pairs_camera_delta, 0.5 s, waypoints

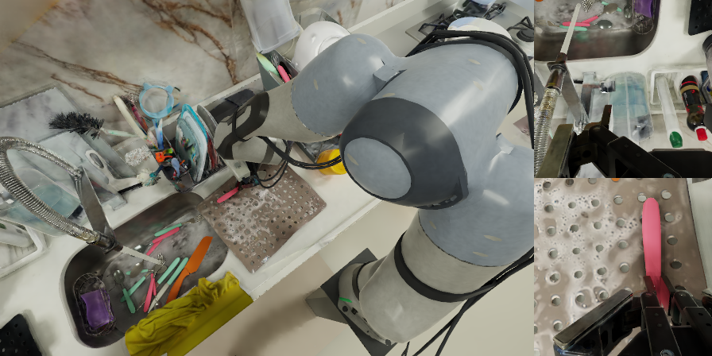R -92 27 864, -31 65 69, -59 -70 39, 12. L -450 237 352, -29 4 96, -83 49 -28, 88. Camera 1014, 0 -44 -90

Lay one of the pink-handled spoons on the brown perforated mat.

R: position x=-6 y=-10 z=+3 rotation rx=+1.4 ry=-0.8 rz=+1.0 grip=-12 | L: grip=+1
